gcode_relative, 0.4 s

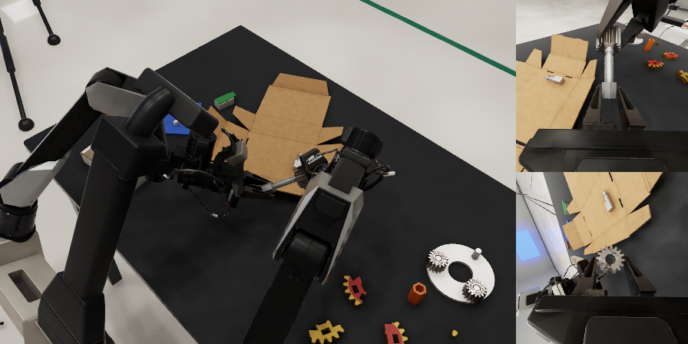R 452 -83 131, 20 68 -70, -6 -71 -70, 43. L 394 -28 93, 68 -68 -28, -70 -71 5, 22. Camera -106 -516 964, 45 47 -76, 72 -69 0

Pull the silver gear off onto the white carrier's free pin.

T1 G91 G1 X0.2 Y0.7 Z-1.2 A-0.3 B0.0 C-0.2 S16.7
T2 G91 G1 X-1.1 Y-1.4 Z1.9 A0.0 B0.0 C0.0 S0.0
